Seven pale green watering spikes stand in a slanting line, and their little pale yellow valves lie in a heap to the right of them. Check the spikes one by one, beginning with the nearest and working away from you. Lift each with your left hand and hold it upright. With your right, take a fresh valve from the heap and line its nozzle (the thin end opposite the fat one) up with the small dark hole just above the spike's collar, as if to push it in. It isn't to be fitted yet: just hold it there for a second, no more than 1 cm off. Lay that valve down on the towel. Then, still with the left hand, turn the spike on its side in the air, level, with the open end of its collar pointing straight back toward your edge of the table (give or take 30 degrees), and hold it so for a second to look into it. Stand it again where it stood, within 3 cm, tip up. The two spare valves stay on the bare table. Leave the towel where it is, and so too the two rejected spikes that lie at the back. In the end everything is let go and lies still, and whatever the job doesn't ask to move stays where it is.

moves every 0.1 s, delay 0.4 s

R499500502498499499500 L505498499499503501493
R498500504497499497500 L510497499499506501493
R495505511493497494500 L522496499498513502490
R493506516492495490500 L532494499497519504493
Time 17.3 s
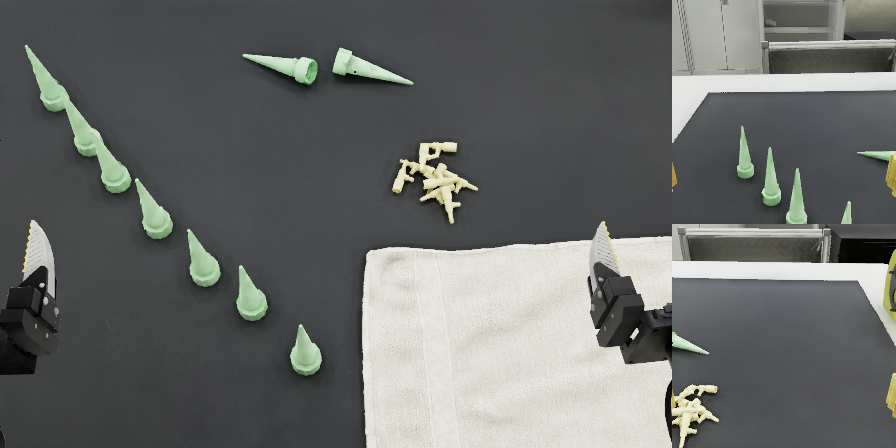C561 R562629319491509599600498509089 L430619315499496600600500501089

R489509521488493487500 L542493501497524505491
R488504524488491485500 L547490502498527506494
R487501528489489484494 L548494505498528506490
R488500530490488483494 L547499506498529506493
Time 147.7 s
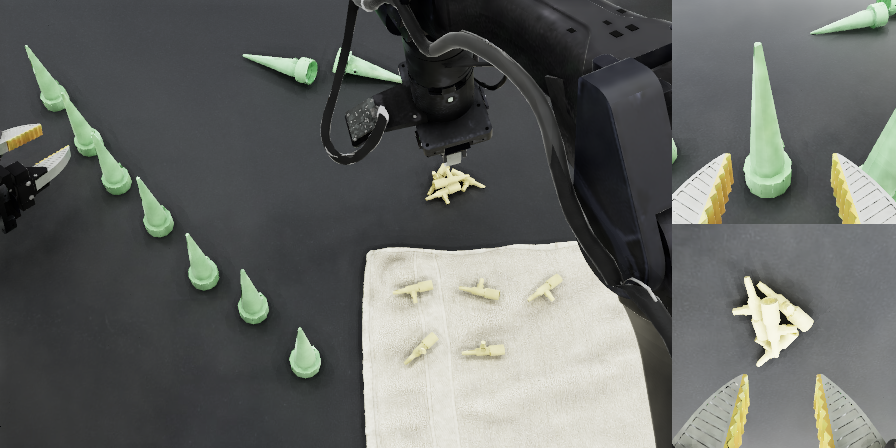C561 R527662359518598508480496598026 L420664367562527574576500435041

R497517496495496498500 L502498498500503497500
R497517495495497498500 L503499497500504497500
R497517495495498498500 L503499497500503497500
R498515495496498499500 L503498496500503497500
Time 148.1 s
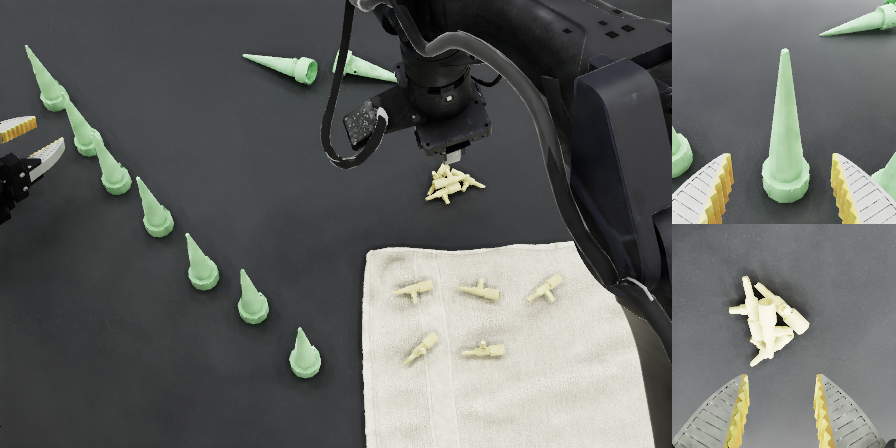C561 R526662359518598509475496597026 L419663369562527574576500435041

R499508497 L502498496500503498500
R499502499 L502499497500503498500
L502499498
L501499499
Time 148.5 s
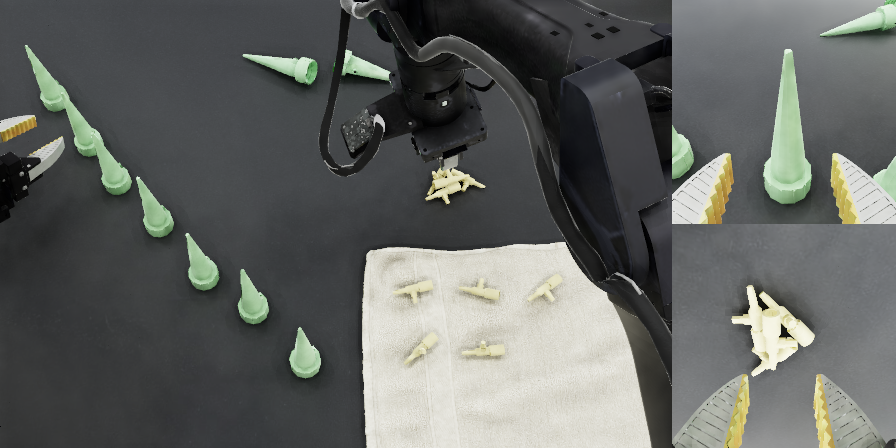C561 R526665358519598506472500596026 L419664370563527573576500435041

hold
R500502499
R500502498
R500502498
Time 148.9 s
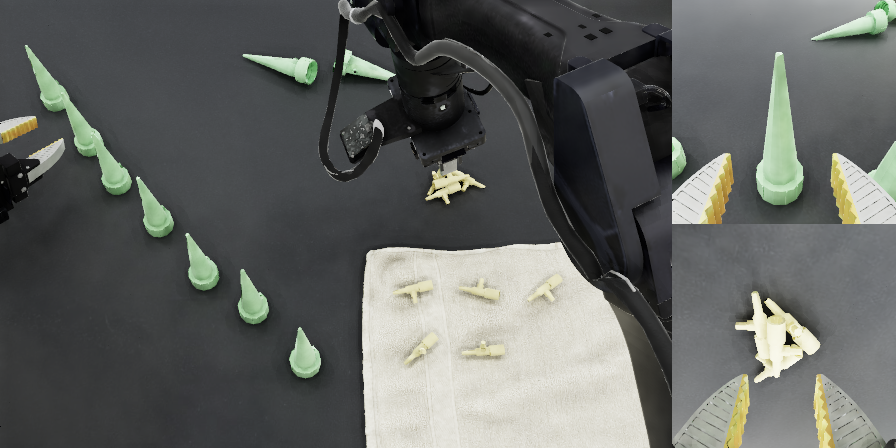C561 R526666358520598505472501596026 L419663369565525572574499433041

R500502498
R500502498
R500501498
hold
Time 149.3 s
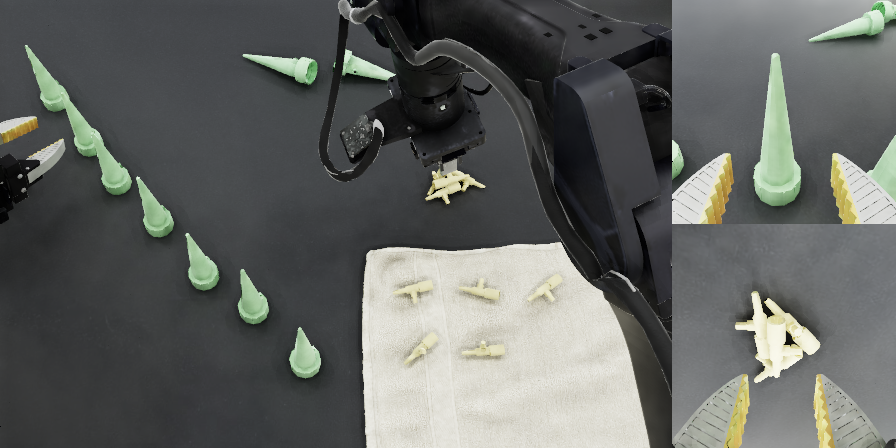C561 R526666358520598505472501596026 L419663369565525571574499433041

hold
hold
hold
R500504500
R499510500
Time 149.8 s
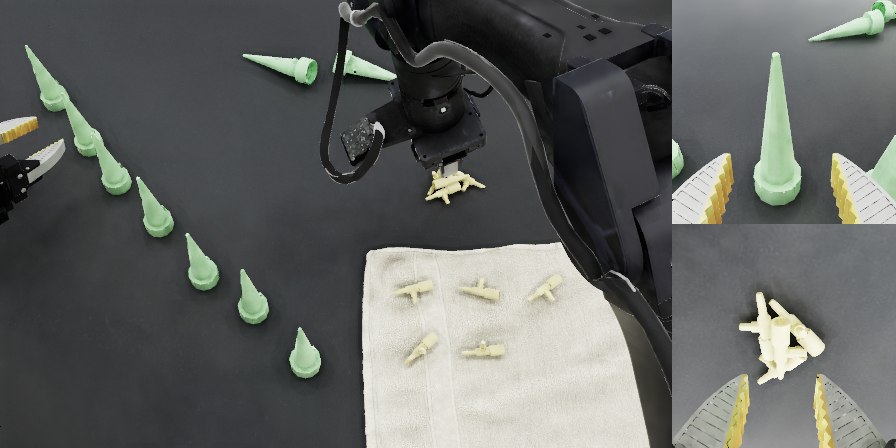C561 R526666358520598505472501596026 L419663369565525571574499433041

R499519499 L501501502
R500527498 L503502503
R501528497 L509507509
R502526496497501499500 L514509513
R502518497 L515510514
R501510498 L517508513
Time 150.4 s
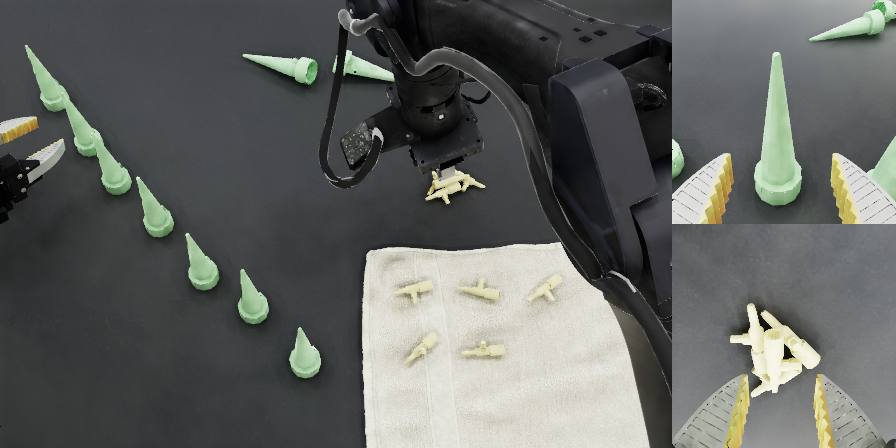C561 R525669358519598507471499596026 L419663369565525571574499433041

R501506499 L515505513
R501505500 L513504512
R500504500 L512504511
R500504501 L512504509
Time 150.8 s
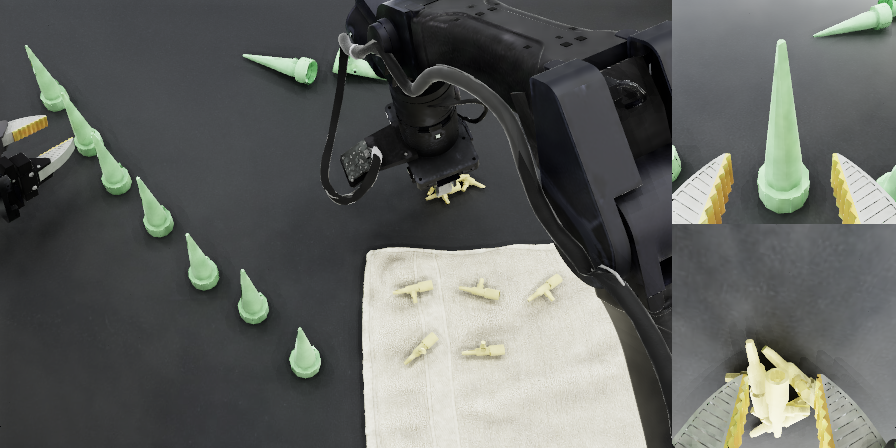C561 R526676358520598506471500596026 L421666371565525572574500433041

R500503501 L511503509
R500501502 L511503509
R499499503 L511502508
R499499504 L509501506
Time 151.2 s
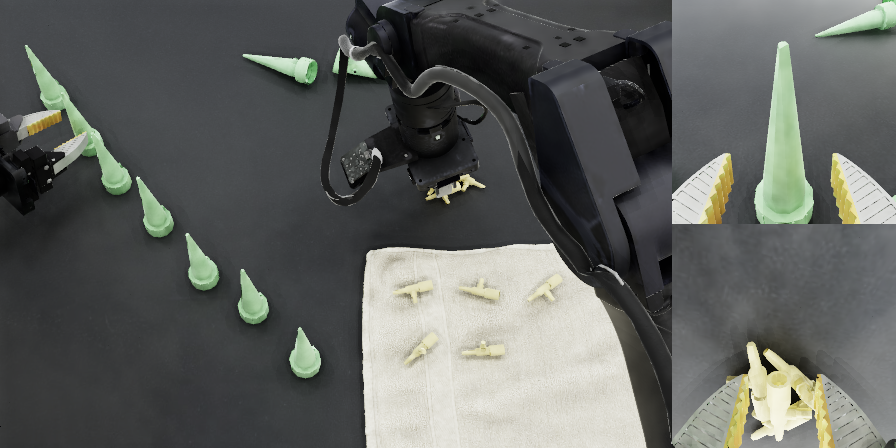C561 R526677358520598505471501596026 L424668374565525572574500433041

R499499504 L508500504
R499499503 L507499504
L507499504
L507499503
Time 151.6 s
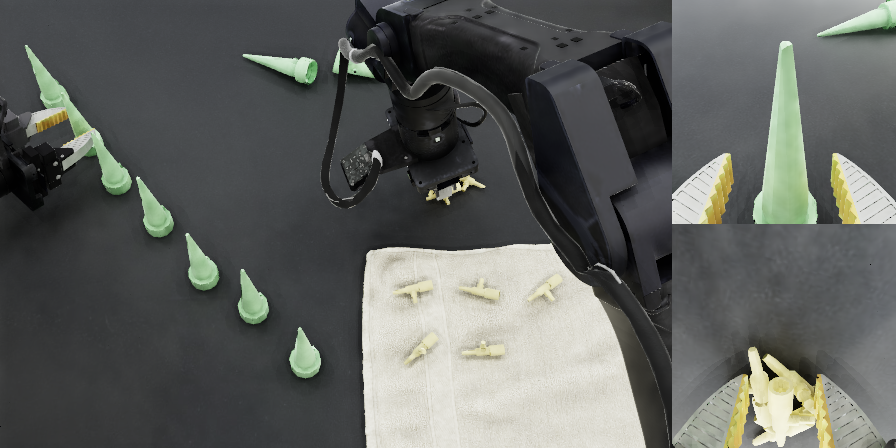C561 R526677358520598505471501596026 L425669376565525572574499433041

L506499503
L505500502
L503500501
hold
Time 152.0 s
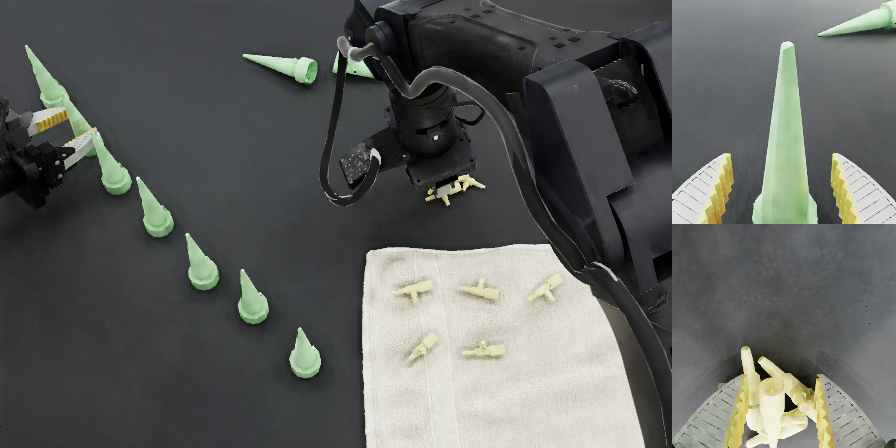C561 R525677358520598505471501596026 L426669377565525572574499433041

hold
hold
hold
R500496501
